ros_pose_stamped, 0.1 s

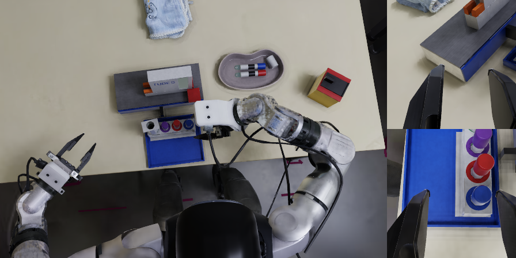R 237 12 139, -5 74 -67, 100 6 -2, 43. L 218 268 146, 75 -60 -27, -66 -68 -32, 30. Camera 114 31 921, 15 -1 -99, -7 -100 0
right_pose: {position: {x: 0.2373, y: 0.0119, z: 0.1387}, orientation: {x: -0.629, y: -0.662, z: -0.275, w: 0.302}}
right_gripper: {position: 0.0434}
left_pose: {position: {x: 0.2175, y: 0.2678, z: 0.1462}, orientation: {x: 0.695, y: -0.387, z: 0.597, w: 0.102}}
left_gripper: {position: 0.0298}

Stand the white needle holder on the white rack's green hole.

right_pose: {position: {x: 0.2210, y: -0.0217, z: 0.1490}, orientation: {x: -0.634, y: -0.640, z: -0.304, w: 0.311}}
right_gripper: {position: 0.0438}
left_pose: {position: {x: 0.2176, y: 0.2679, z: 0.1464}, orientation: {x: 0.695, y: -0.387, z: 0.598, w: 0.102}}
left_gripper: {position: 0.0305}
